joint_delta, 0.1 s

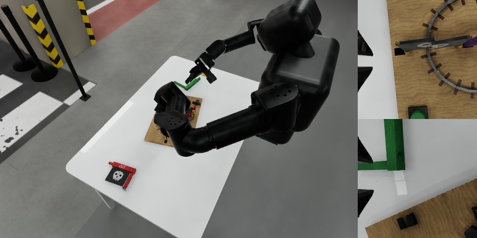R joints -58 -51 80 -81 67 -21 41, 557 -270 90, 45 -1 -89, 18 98 9, 33. L joints -76 44 -98 -104 22 68 -46, 436 194 129, 0 -2 -100, -99 -16 0, 13. Camera 49 745 1082, 31 -55 -78, -87 -50 0

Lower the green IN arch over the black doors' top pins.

R489535514559520486497499 L500500500500500500500499
